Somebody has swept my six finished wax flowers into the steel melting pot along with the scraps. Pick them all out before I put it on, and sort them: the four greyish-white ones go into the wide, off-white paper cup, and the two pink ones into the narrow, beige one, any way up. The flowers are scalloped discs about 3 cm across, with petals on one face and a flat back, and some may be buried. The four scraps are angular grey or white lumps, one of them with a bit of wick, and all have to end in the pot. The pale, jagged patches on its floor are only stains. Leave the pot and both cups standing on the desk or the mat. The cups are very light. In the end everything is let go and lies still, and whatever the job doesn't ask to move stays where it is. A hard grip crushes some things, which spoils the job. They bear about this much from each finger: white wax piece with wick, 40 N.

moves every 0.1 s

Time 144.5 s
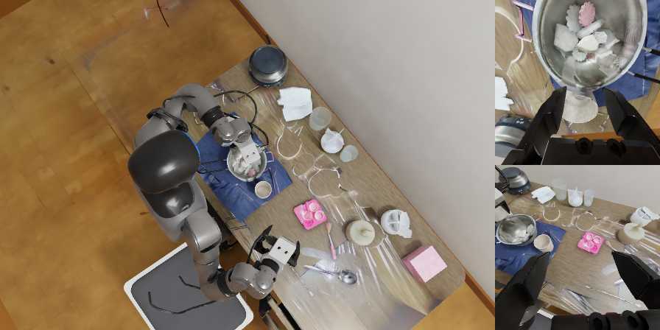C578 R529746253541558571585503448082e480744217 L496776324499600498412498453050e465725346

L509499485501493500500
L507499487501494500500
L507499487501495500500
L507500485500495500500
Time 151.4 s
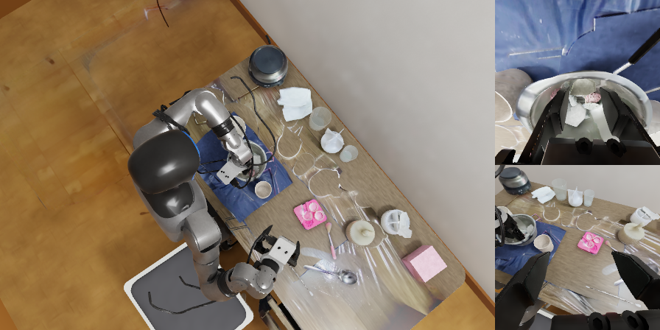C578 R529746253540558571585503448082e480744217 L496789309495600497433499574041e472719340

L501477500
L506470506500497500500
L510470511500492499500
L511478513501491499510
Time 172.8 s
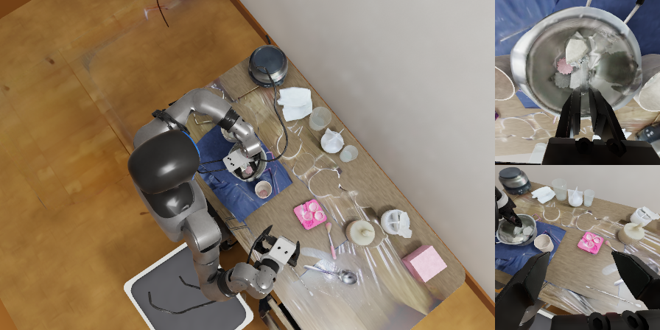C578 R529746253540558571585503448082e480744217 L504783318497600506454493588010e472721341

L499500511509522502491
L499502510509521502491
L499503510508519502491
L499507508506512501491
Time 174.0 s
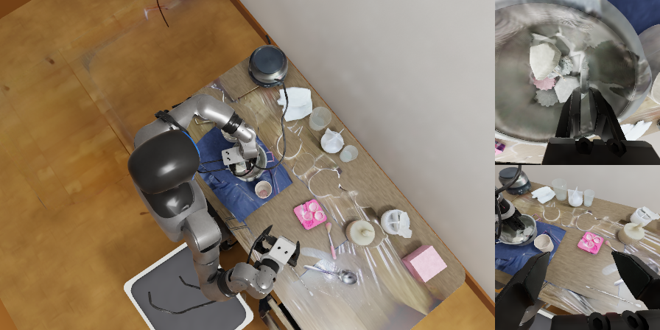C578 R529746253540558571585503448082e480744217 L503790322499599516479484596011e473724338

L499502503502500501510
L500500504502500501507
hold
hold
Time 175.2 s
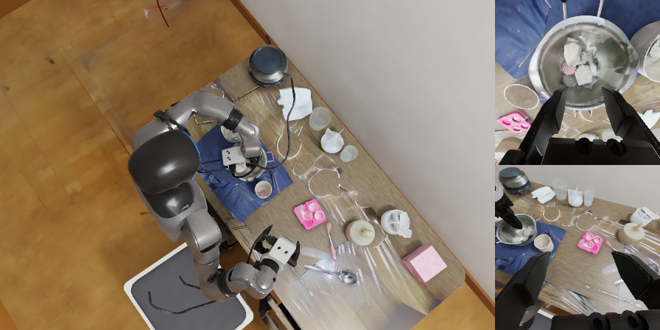C578 R529746253540558571585503448082e480744217 L505777314498600504486496599048e474718339

L502492490493502499500
L501497496
L501498498
L501499499
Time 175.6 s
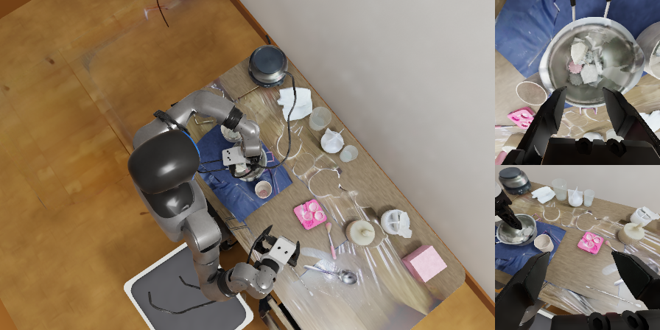C578 R529746253540558571585503448082e480744217 L505776312499600500487500599049e474718339

L501499499
hold
hold
hold
L501500500501516500500
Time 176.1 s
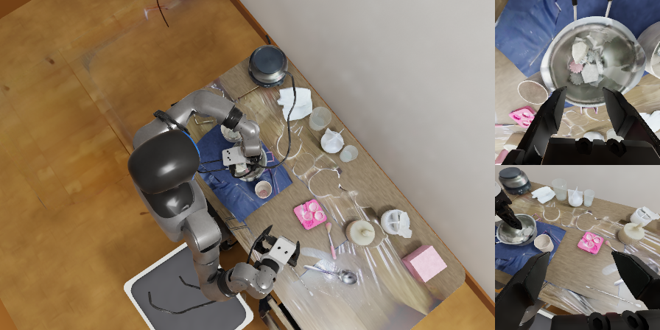C578 R529746253540558571585503448082e480744217 L505776312499600499489501599049e474718338

L500500500501532500500
L500500502501543500500
L499499504501546501500
L498506503500536498481
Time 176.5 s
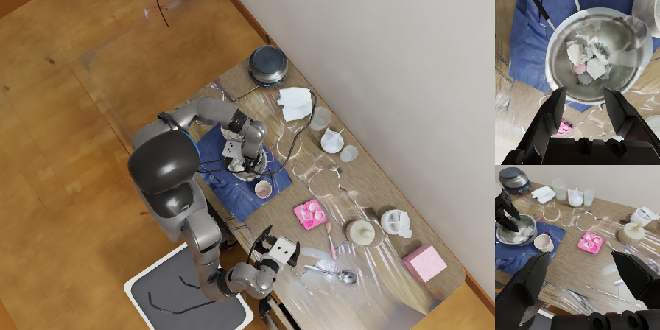C578 R529746253540558571585503448082e480744217 L505776310500600497536503593046e476720335

L497513502499525494481
L498515498497519490490
L500514496497518489500e488516512
L501514495497516490500e490507511
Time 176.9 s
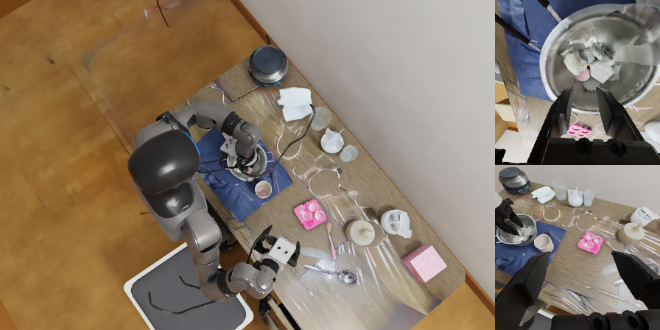C578 R529746253540558571585503448082e480744217 L504782309506599491557504582031e473729337

L501517497498514491500
L501522494498509494500
L502523495500505497500
L502520496e503498496
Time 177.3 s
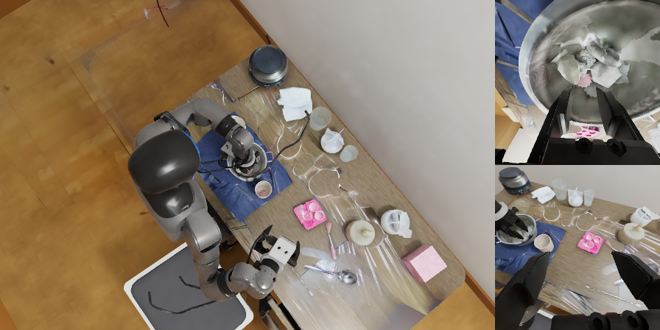C578 R529746253540558571585503448082e480744217 L504788308512599488564501576031e471731339

L502518497e505495496
L500515499
L499514498
L499508498500501500482
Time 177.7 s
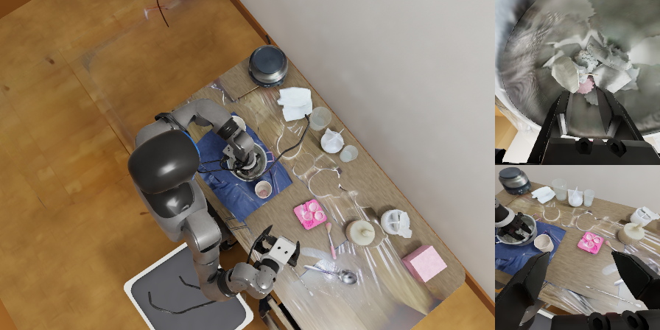C578 R529746253540558571585503448082e480744217 L505792308513598488564501576028e472730338

L499505499501501500482
L497504497500501501489
L496504498
L497503498
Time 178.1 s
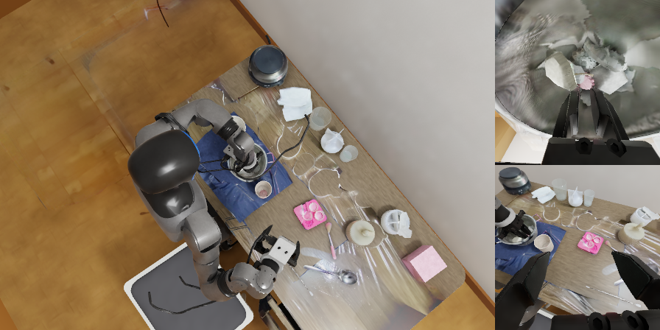C578 R529746253540558571585503448082e480744217 L506793308513598489564500576014e472730337

L497503498
L497503499
L497491500
L498480501
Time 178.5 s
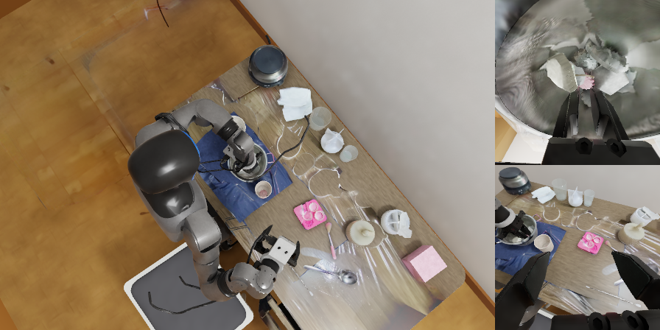C578 R529746253540558571585503448082e480744217 L505792307512599488565501576013e473729337

L499466500502501504500e507472500
L502458504505500505500e511462494
L500454506508499510500
L496455506510499513500
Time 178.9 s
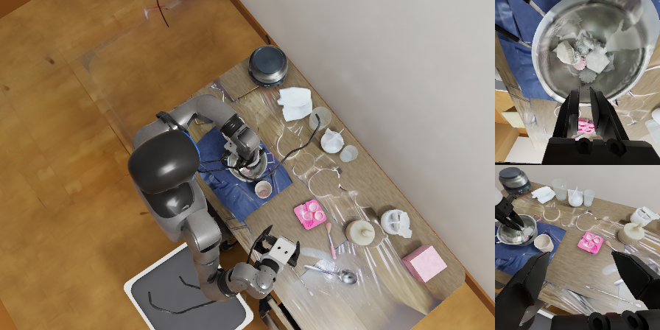C578 R529746253540558571585503448082e480744217 L506777308506600495567499575013e476718335

L497470505507499510500
L498487505503498505500e503485492
L499497504
L502498502
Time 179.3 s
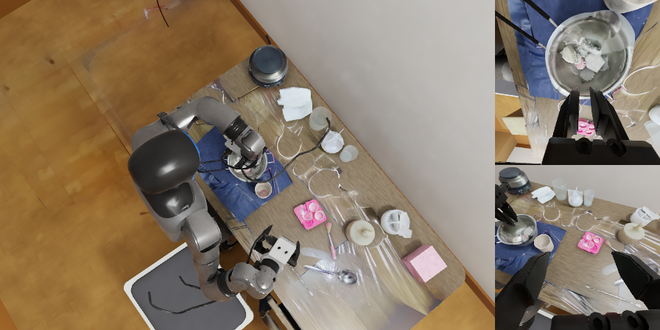C578 R529746253540558571585503448082e480744217 L505772309499600500566501575013e478712331

L501498501
L502498502
L502498502
L501498502
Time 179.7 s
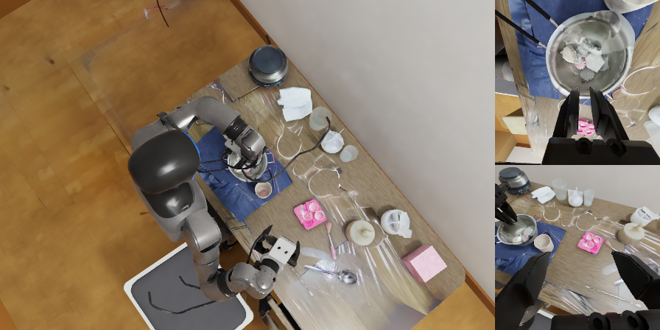C578 R529746253540558571585503448082e480744217 L505772309499600499566501575013e478711331

hold
hold
hold
hold
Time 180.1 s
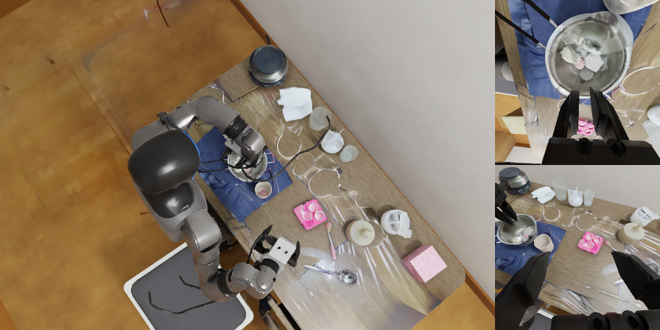C578 R529746253540558571585503448082e480744217 L505772309499600500566501575013e477712332

L503514499499501493527
L505527499498502486527
L506534497497503484516
L508528495497504484500
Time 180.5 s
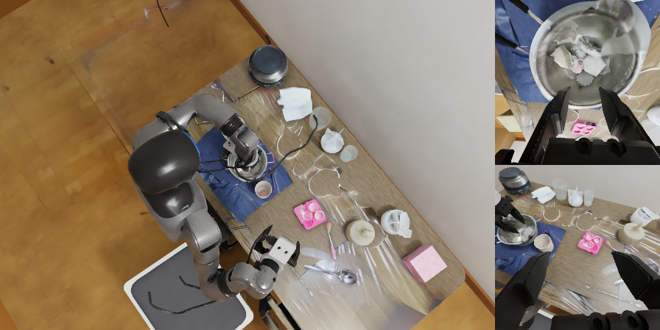C578 R529746253540558571585503448082e480744217 L506781310512599497566494575040e475718336

L508520496499503488500
L507516498500502493500
L505515498500501497500
L504515498
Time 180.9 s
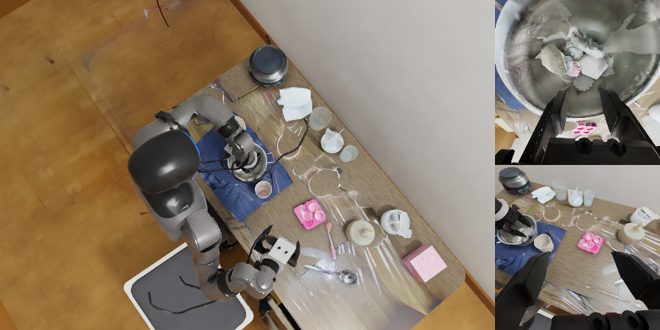C578 R529746253540558571585503448082e480744217 L508787310520598497566489574040e474723338

L503510498
L502508498
L501508497
L501509497
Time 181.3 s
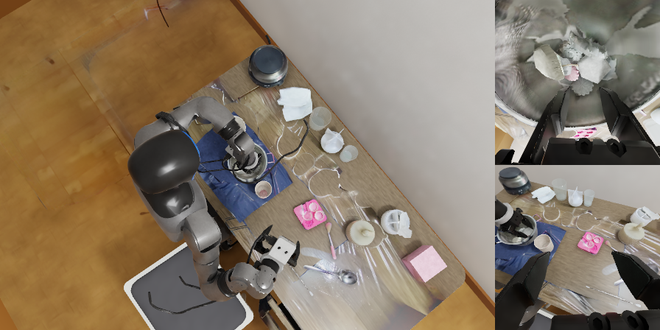C578 R529746253540558571585503448082e480744217 L509789310520598497566489574040e474725337

L502507497
L502508498
L501509497
L500507498
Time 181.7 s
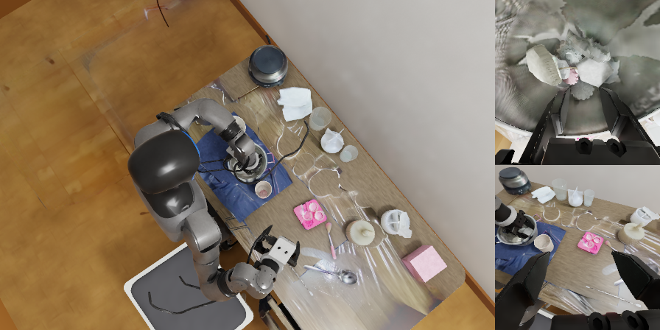C578 R529746253540558571585503448082e480744217 L509792310520598497566489574040e474726336

L500504497
L500502497
L499502497
L499502497
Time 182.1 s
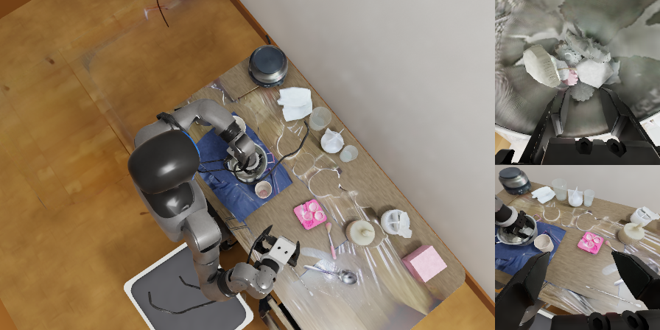C578 R529746253540558571585503448082e480744217 L509792310520598497566489574040e474726336

L499501497
L499501498
L499501498
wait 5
L500501498500500500493
L499501498500500500493
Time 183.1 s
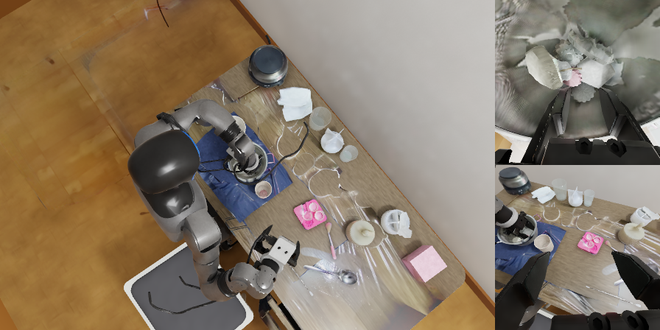C578 R529746253540558571585503448082e480744217 L509793309520598497566489574036e474727336

L499501499500500500484
L500500500500500499488
L500500500500500499492
L500500500500500500492
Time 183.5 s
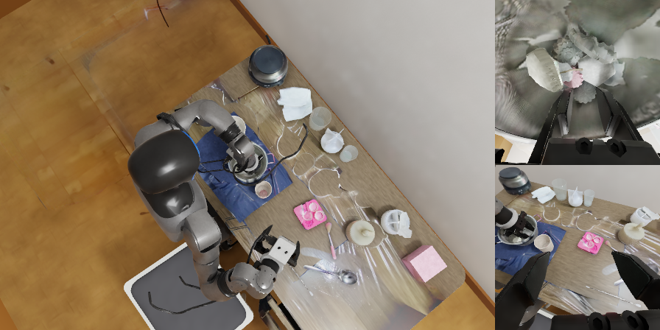C578 R529746253540558571585503448082e480744217 L509793309521598497567488573030e474727336

L500500500500500500492
L498489501
L496477500
L492464505501500505490
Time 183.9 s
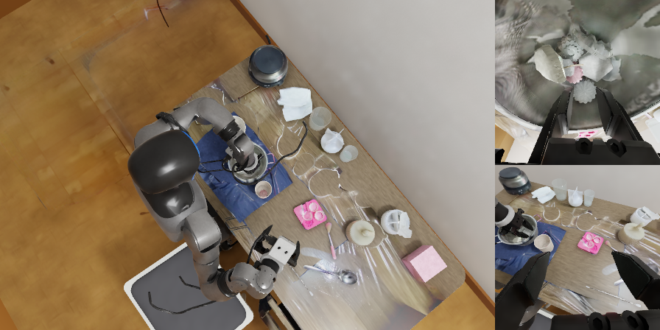C578 R529746253540558571585503448082e480744217 L508788309520598497567489574030e474724337

L488459512502500511490
L483456518502500517490
L480455521502500520490
L486471517502499514490e500468496
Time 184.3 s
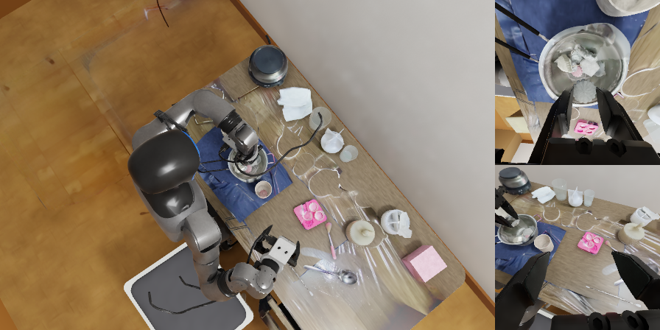C578 R529746253540558571585503448082e480744217 L504773313503600498569500572030e475712337

L494487510502498507490e500482497
L497499505501498503490
L499499503
L501498502
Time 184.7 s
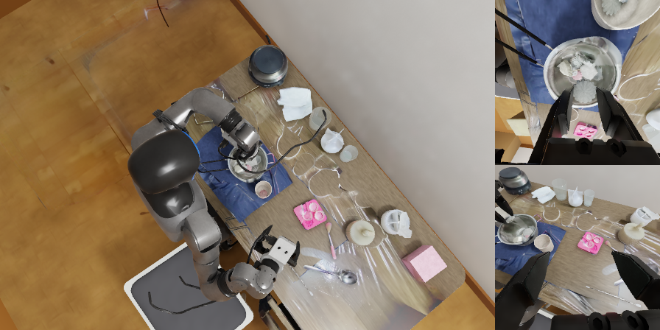C578 R529746253540558571585503448082e480744217 L502772315499600499569502573030e475709336

L501498502
L501499502
hold
L501499502
hold
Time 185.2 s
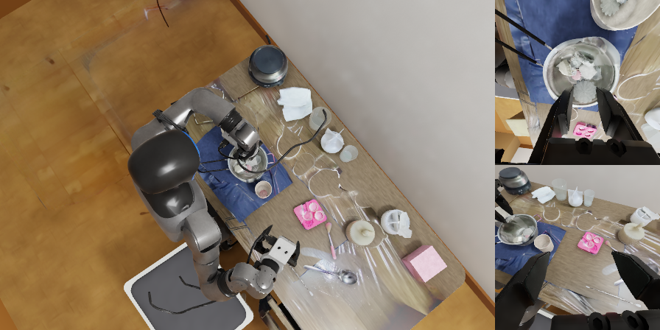C578 R529746253540558571585503448082e480744217 L503772315499600499568501573030e474709337

hold
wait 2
L493501514500494500490
L487502527500488500490
L485503528500487500490
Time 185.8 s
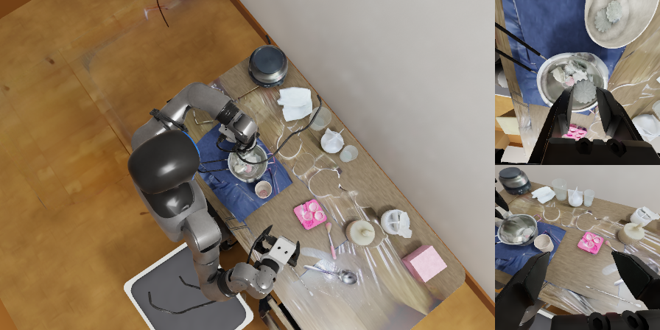C578 R529746253540558571585503448082e480744217 L500772323500600500560500580030e471708341

L484503525499488501490
L484503529500486501490e480493517
L485503528500487501490e481492514
L485505528500487500490
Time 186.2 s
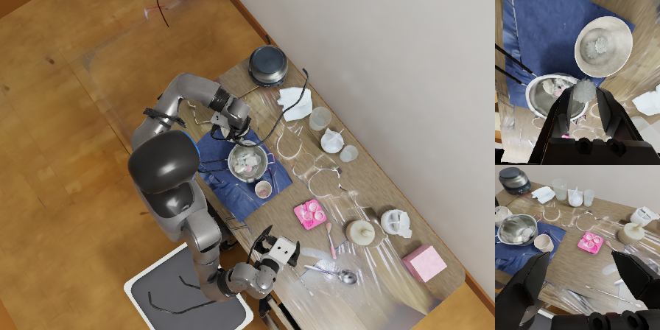C578 R529746253540558571585503448082e480744217 L495772333499600500546500589030e464707347

L483506530499485500490
L485505527499487500490
L490515517500492501490
L493526511500496501490
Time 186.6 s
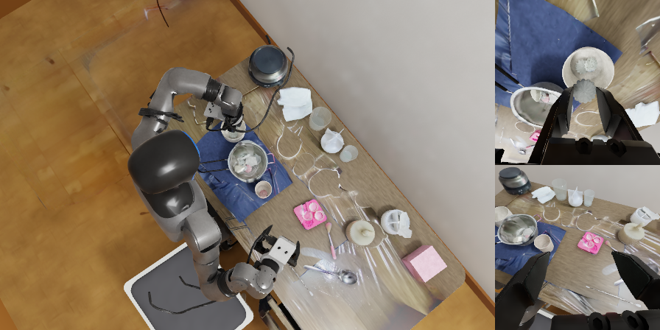C578 R529746253540558571585503448082e480744217 L490775342499600499532501595030e458709351

L497531507
L500531504
L502524502
L502519501
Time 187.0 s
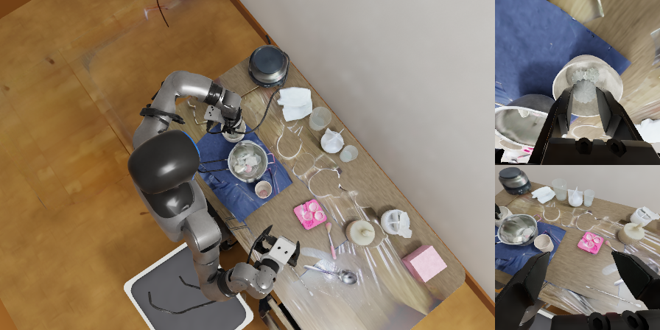C578 R529746253540558571585503448082e480744217 L490785343499600499530502595030e459714351

L502510501
L501505500
L500502499500501500514
L500502499500501500512
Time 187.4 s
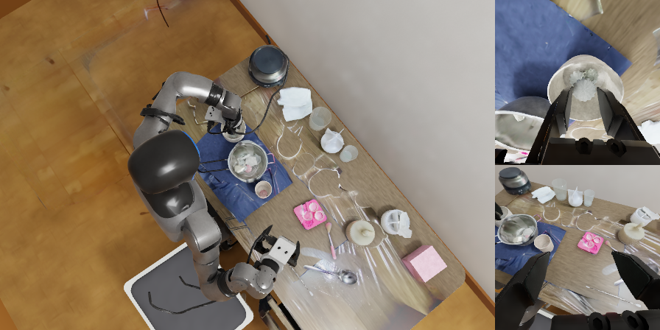C578 R529746253540558571585503448082e480744217 L490787343499600499530501595037e459715351

L500502499500501500508
L500502499
L499502499
hold
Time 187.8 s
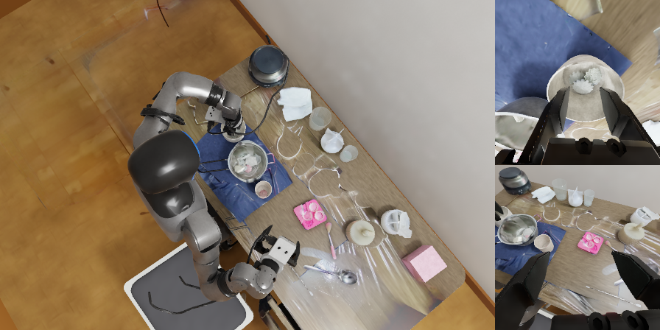C578 R529746253540558571585503448082e480744217 L490787343499600499531501595041e459715351

L500484499
L500467499
L503461491500496500500
L505466482499493501500
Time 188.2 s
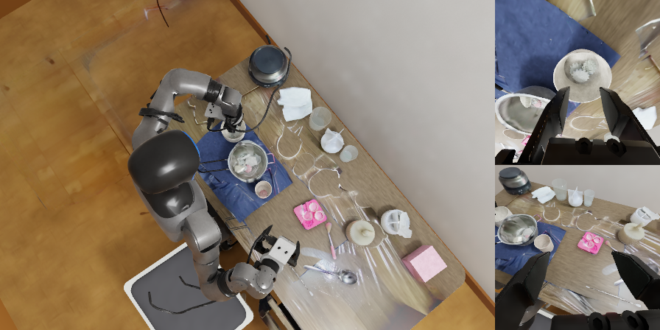C578 R529746253540558571585503448082e480744217 L491777343500600501529499596041e459710351

L510481470498489501509
L515492464498486501509
L515500464498485501505
L515501466498484500500
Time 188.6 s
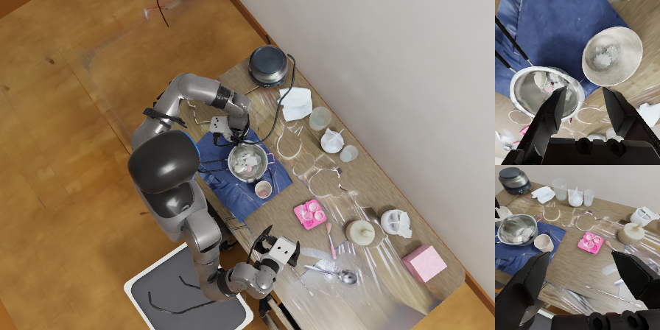C578 R529746253540558571585503448082e480744217 L496775331499600500516500599049e465708346

L516501468499484499500
L515501469499484499500
L511500479499489500500
L509499484499490500500
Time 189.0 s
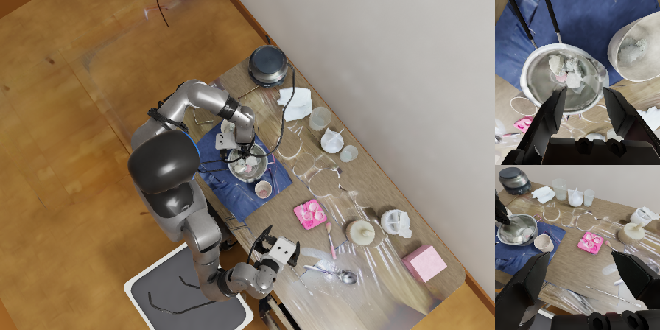C578 R529746253540558571585503448082e480744217 L500776321499600500502501600049e470708341

L509499485500491500500
L509499485500492499500
L509498488500493499500
L507498490500494499500
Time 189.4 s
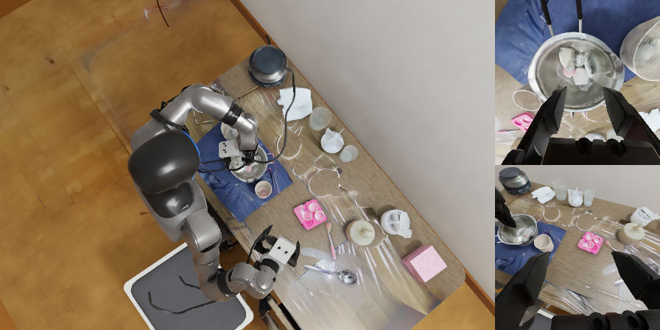C578 R529746253540558571585503448082e480744217 L502776316499600500495500600049e473708338

L506498491499495500500
L506498492499495500500
L506498493500495500500
L505499493500496499500
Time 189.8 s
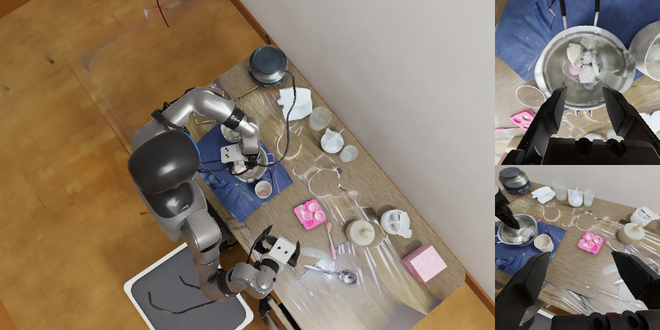C578 R529746253540558571585503448082e480744217 L504776313498600499490500600049e475709336

L505498494500496499500
L503498497
L502498497
L502498500
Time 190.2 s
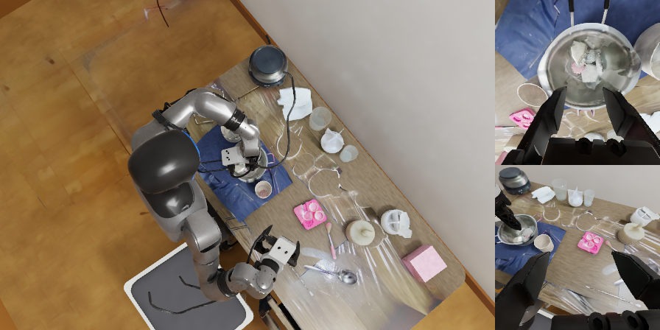C578 R529746253540558571585503448082e480744217 L505776312499600500488500599049e475709335

L501498500
L501498500
L501498500
L501498500
hold
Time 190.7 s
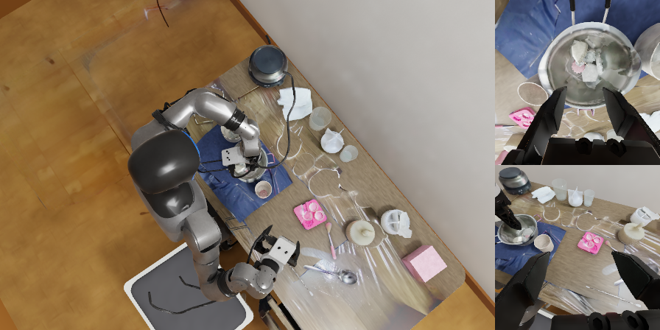C578 R529746253540558571585503448082e480744217 L505776312499600499488500599049e475709335

hold
hold
hold
L497503499498493504486
L493506499497487508486
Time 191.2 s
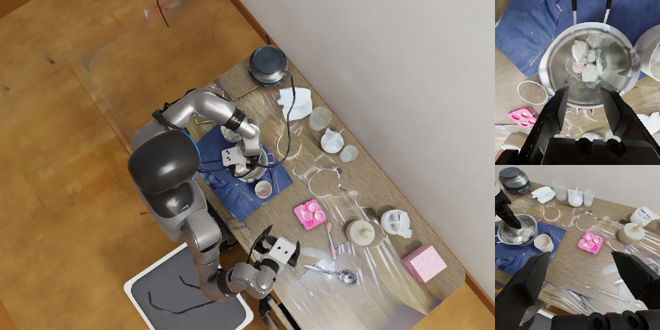C578 R529746253540558571585503448082e480744217 L505776312497600498483501599040e475709335

L489509498495482511492
L487510497495481512500
L487511496495480512500
L488510497495480512500
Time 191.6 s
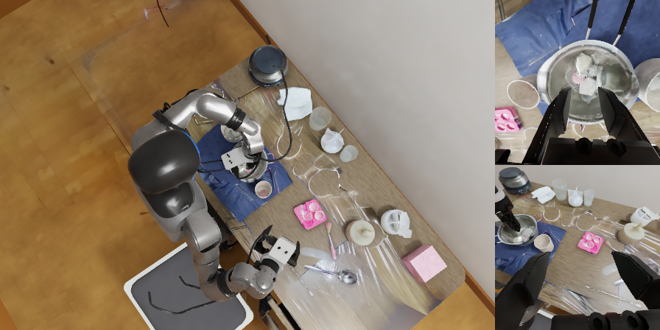C578 R529746253540558571585503448082e480744217 L500779312485598491461503592036e475712336

L489510497495480512500
L490510498495480512500
L490514497497485509500
L490518496498491506500
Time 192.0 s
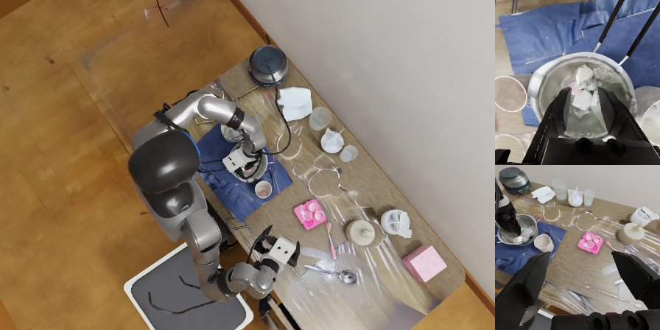C578 R529746253540558571585503448082e480744217 L497783311476595482443501582036e475716337

L491521496499496503500e498517502
L492522494e498518501
L496517495
L498512497
